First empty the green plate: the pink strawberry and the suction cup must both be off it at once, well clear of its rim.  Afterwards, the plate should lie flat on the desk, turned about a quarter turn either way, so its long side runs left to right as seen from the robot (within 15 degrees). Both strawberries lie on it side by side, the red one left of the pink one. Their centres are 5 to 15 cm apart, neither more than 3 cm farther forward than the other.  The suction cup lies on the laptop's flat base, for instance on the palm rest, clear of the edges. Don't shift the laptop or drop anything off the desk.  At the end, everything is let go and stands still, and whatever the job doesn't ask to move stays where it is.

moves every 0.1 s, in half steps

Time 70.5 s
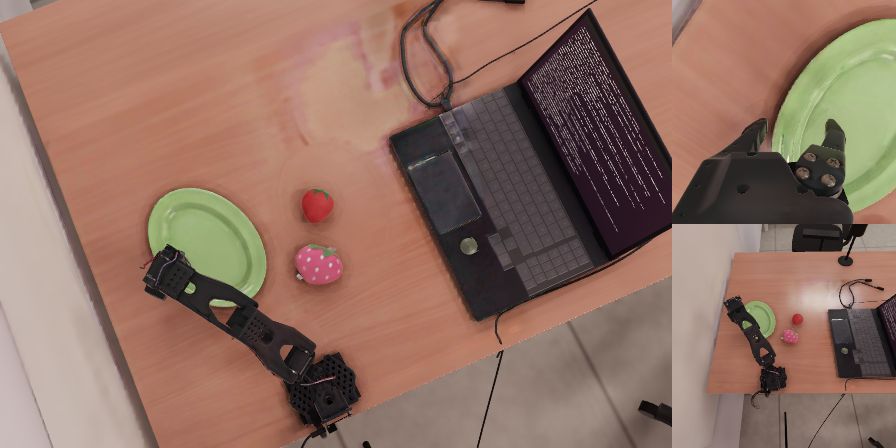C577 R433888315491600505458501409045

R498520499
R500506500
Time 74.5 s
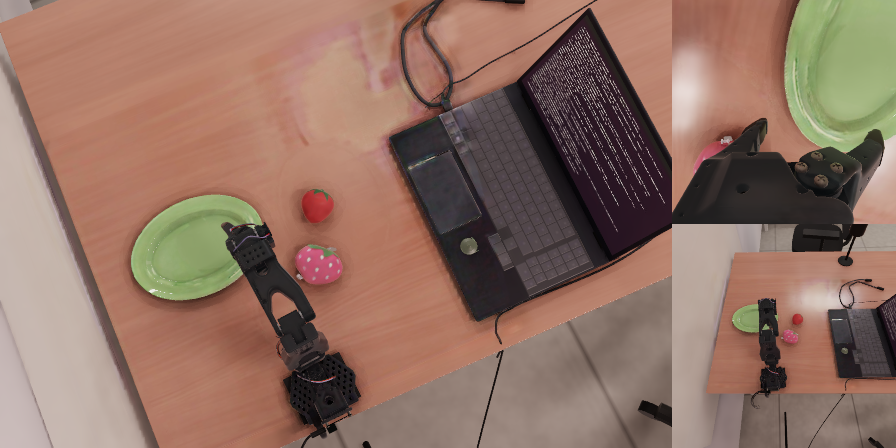C577 R469884323500600499561499421074

R595490578504568502500
R590494573504564502500
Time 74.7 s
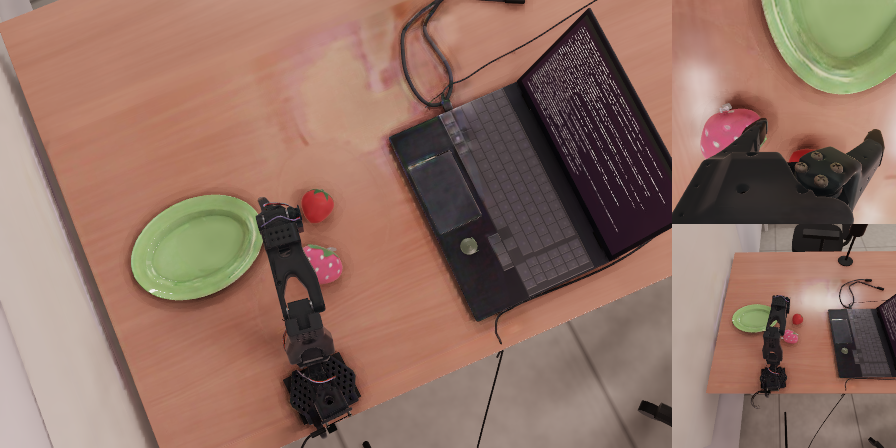C577 R480883331500600499540499408074

R584492568508558501500
R558492548511540500500
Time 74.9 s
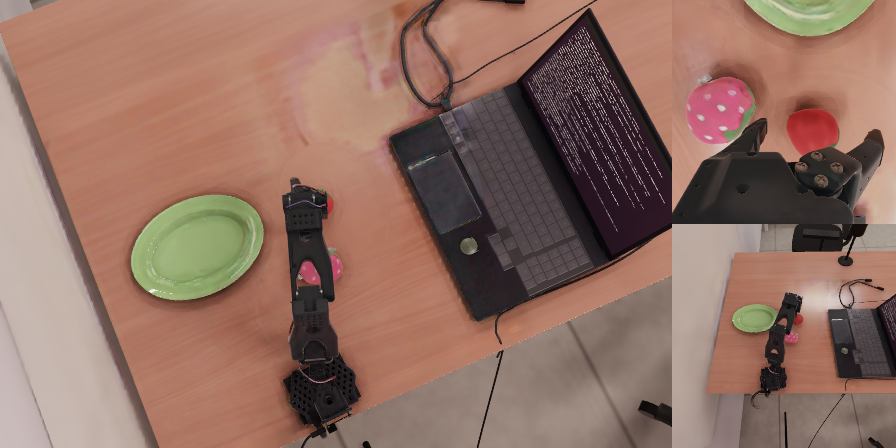C577 R488883337500600501522501402074

R536492533513526501500
R514494517508514501500
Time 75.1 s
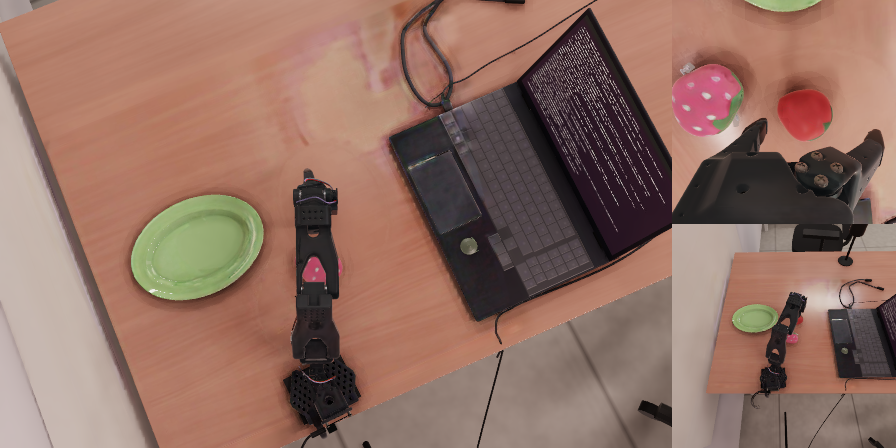C577 R491883339500600503515503401074

R503494508504506500500
R498494506
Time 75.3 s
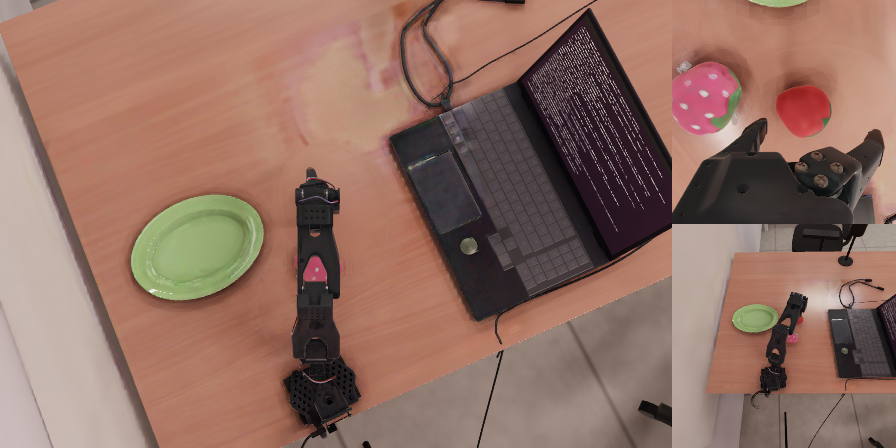C577 R491883340500600504514504401074

R498496504
R498496504
